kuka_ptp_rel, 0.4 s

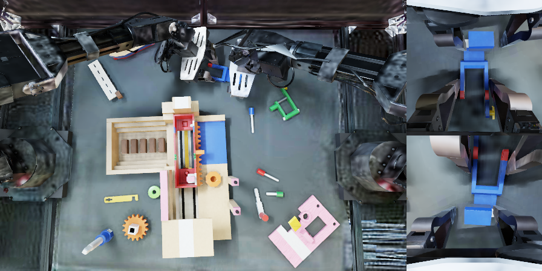R joints -34 27 4 1 58 155, 246 -93 25, -1 0 -100, 99 -15 -1, 59. L joints 39 39 -8 -34 44 -109, 277 -28 14, -11 -48 -87, -98 21 1, 45. Camera 0 1 699, 12 0 -99, 1 -100 0

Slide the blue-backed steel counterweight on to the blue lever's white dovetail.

R: PTP_REL {A1 0.28, A2 0.01, A3 -0.15, A4 0.00, A5 0.14, A6 0.34}
R: GRIP(60.5)
L: PTP_REL {A1 0.07, A2 0.00, A3 0.00, A4 0.00, A5 0.00, A6 -0.01}
L: GRIP(0.0)
